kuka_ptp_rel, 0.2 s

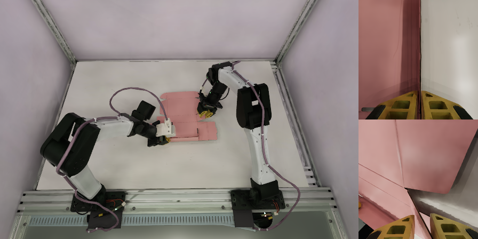R joints 15 141 117 -84 -30 1, 368 -117 30, -40 41 -82, 4 -88 -47, 13. L joints -31 100 47 -13 35 50, 250 43 28, -1 -66 -75, -100 -1 2, 1. Camera -112 -3 852, 49 -1 -87, -1 -100 0

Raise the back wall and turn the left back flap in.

R: PTP_REL {A1 0.06, A2 -0.08, A3 -0.06, A4 0.12, A5 -0.75, A6 0.30}
R: GRIP(0.0)
L: PTP_REL {A1 -0.03, A2 0.01, A3 0.07, A4 -0.03, A5 0.01, A6 0.00}
L: GRIP(0.0)
